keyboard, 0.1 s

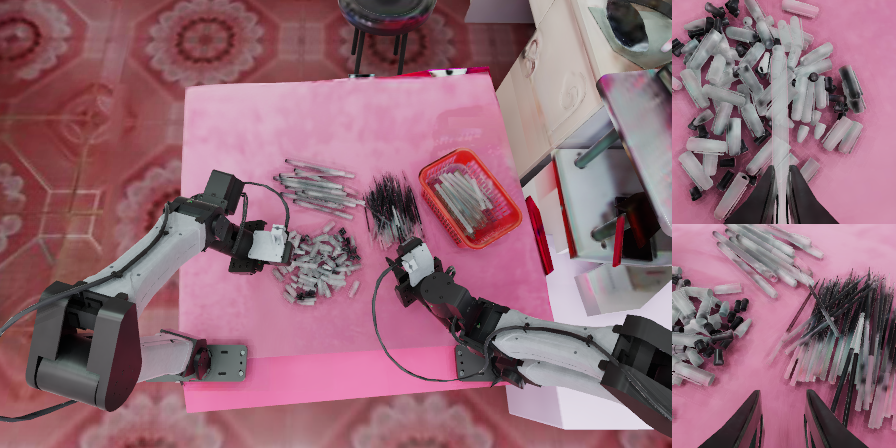R 132 807 205, -49 51 71, 81 -3 58, 25. L -111 794 198, 59 80 -10, -16 -1 -99, 8. Camera 862, 1 94 33, 100 -1 0

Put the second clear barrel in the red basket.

R> a8 r1 s2 q4 L> d8 s1 x8
